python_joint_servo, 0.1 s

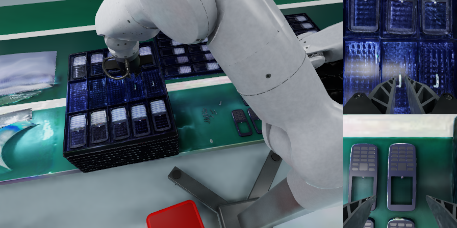R joints 4 -63 -32 -105 157 2 -58, 394 -44 58, 25 0 -97, 0 -100 0, 65. L joints 123 55 -67 -87 -134 29 -22, 416 482 196, 26 1 -97, 4 -100 0, 12. Camera -125 440 762, 55 -9 -83, -17 -99 -1
right.servo_j([0.064, -1.106, -0.550, -1.833, 2.740, 0.035, -1.015])
right.gripper.move(0.065)
left.servo_j([2.151, 0.953, -1.173, -1.511, -2.330, 0.515, -0.386])
left.gripper.move(0.012)

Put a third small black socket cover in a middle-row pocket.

right.gripper.move(0.066)
left.servo_j([2.141, 0.963, -1.174, -1.533, -2.343, 0.513, -0.370])
